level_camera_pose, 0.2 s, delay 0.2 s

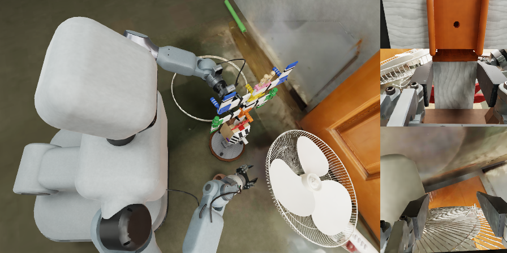R 297 1009 182, 69 62 38, -29 -24 93, 57. L 228 855 396, 50 -3 -87, -87 -5 -49, 44. Camera 1290, 0 93 38, 100 0 0
R574752295569562538471476593057 L557714349550497413413495451044

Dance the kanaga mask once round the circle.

R574752296569562538471476593058 L558714349550494414414500450000
